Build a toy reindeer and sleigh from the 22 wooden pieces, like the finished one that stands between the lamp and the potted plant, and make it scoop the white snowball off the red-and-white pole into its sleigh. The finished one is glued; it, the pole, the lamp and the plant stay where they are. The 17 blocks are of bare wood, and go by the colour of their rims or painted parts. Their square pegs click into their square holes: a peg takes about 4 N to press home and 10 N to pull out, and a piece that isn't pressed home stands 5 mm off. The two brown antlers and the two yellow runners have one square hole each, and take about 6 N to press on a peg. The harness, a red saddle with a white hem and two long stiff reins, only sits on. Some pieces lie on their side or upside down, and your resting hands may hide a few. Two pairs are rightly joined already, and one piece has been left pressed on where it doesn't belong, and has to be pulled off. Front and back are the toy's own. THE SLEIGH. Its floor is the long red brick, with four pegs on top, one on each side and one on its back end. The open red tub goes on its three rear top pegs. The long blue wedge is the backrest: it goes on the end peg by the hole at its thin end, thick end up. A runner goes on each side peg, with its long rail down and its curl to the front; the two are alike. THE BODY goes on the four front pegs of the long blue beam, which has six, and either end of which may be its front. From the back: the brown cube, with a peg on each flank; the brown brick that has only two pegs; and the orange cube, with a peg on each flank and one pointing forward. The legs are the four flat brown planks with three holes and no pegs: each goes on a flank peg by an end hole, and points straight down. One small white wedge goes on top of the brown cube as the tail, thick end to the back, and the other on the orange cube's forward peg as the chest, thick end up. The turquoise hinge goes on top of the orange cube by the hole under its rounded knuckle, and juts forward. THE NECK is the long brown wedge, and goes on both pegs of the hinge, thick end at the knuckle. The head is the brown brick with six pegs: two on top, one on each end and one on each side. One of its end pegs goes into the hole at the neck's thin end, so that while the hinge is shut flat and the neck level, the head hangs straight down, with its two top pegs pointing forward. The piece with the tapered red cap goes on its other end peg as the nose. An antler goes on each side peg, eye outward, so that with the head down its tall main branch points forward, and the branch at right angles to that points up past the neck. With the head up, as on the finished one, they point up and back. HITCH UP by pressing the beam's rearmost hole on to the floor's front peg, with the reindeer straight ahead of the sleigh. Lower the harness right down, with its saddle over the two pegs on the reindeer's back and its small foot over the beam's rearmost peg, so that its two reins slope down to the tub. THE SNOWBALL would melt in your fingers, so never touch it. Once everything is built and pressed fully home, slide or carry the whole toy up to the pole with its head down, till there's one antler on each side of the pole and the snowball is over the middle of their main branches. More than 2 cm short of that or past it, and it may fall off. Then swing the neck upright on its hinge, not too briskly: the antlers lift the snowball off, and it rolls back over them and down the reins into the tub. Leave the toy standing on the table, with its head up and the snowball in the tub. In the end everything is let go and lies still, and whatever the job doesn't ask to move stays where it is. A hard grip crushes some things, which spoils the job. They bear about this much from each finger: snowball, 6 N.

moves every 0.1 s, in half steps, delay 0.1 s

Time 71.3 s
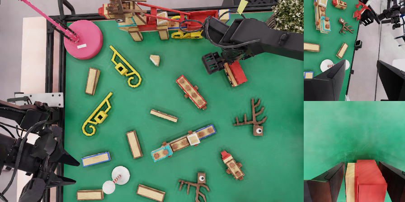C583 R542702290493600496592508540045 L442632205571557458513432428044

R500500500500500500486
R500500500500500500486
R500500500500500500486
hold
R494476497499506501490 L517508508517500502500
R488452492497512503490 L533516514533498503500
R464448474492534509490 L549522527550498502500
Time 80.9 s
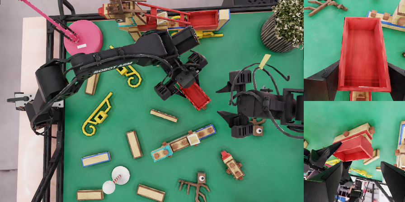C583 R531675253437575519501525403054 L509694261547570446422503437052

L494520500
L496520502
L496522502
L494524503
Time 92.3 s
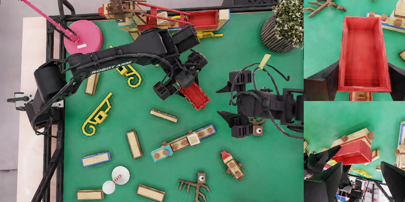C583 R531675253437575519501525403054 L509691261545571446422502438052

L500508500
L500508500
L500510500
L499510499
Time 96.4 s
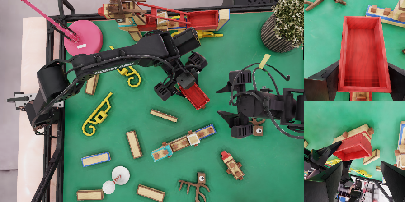C583 R531675253437575519501525403054 L509695261544573448422502437052

L497512503500500497490
L497514503496500502490
L497516500495500506490
L499518501495500506490
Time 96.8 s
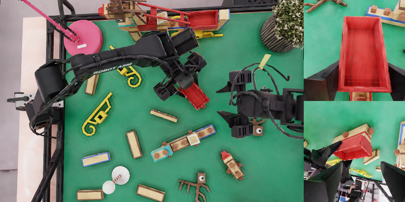C583 R531675253437575519501525403054 L509695261546572447422503437052

L497518500502498504490
L494520497506500505490
L494522497510500507490
L494522500510500507490
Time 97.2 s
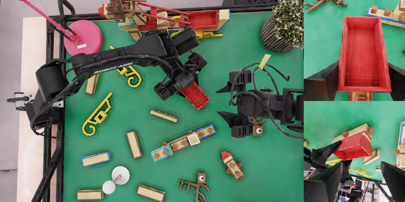C583 R531675253437575519501525403054 L509695261546572448422503437052

L493526502503498508490
L500500500500500500490
L500500500
L496510499
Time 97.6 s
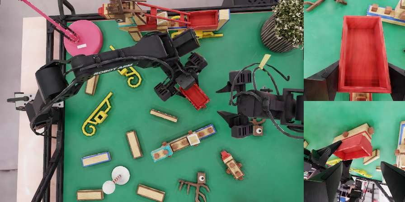C583 R531675253437575519501525403054 L509695261545573449422504437052

L496506499
L496506499
L496508502
L501492499496500499490
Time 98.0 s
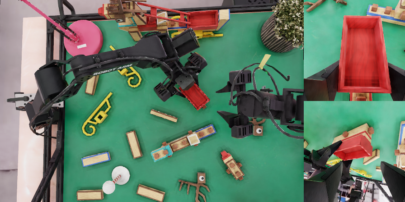C583 R531675253437575519501525403054 L509695261545573449422505437052

L505474494494502495490
L504480496496502496490
L503492497
hold
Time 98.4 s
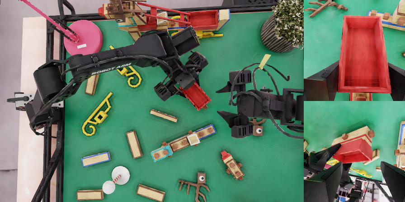C583 R531675253437575519501525403054 L510692261546571448422505438052

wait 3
L500498500
L499496501
L497490500
L496488502
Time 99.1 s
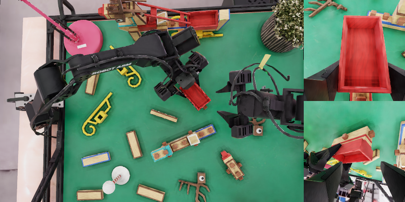C583 R531675253437575519501525403054 L509692261546572447422505438052

L493490502
L490492502
L492496500
L494502500
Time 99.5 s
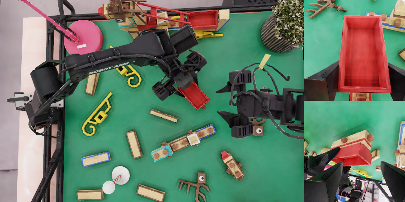C583 R531675253437575519501525403054 L508690261546571448422505438052

L499504499
L500506500
L500508500
L500506500
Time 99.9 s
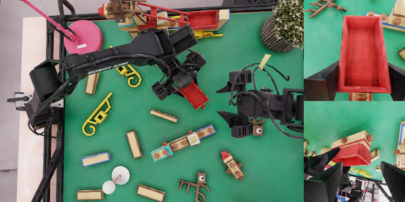C583 R531675253437575519501525403054 L508691261546571448422505438052

L499504499
hold
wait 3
L500498500502500504490
L500496500502498510490
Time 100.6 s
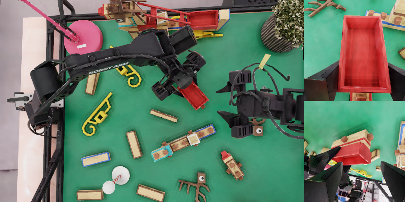C583 R531675253437575519501525403054 L508691261546572448422505438052

L501498499500500508490
L500504500
L499506501
L499506501
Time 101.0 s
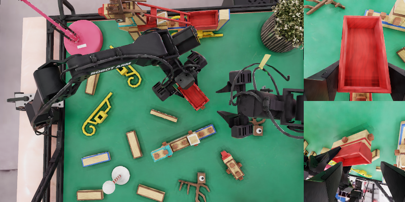C583 R531675253437575519501525403054 L508691261543574448422502438052

L500508500
L500506500
L500508500
L500508500
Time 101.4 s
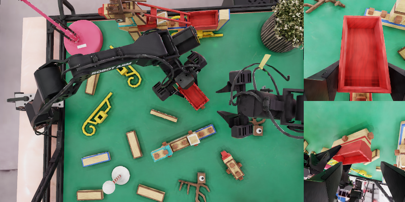C583 R531675253437575519501525403054 L508692261543574448422502438052

L500508500
L500510500
L497510500501498501490
L497510500
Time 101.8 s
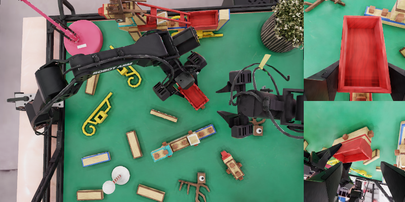C583 R531675253437575519501525403054 L508694261543574448422502438052

L496508502502500504490
L497508503
L497510503502500504490
L496510502
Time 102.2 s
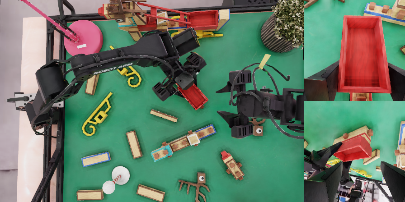C583 R531675253437575519501525403054 L507695261542575449422501437052

L496514502
L496516502502498504490
L497516500
L496516502
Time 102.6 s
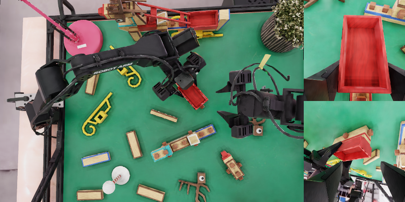C583 R531675253437575519501525403054 L507695261543574449422502437052

L496518502503500506490
L493522502502500507490
L493522502503500506490
L500500500500500500490
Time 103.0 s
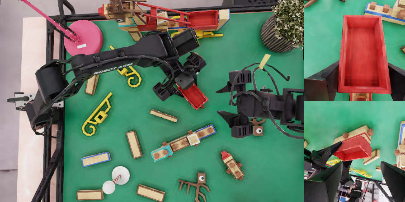C583 R531675253437575519501525403054 L508695261543575449422502437052

L500500500
L497506503
L497504503
L497506500
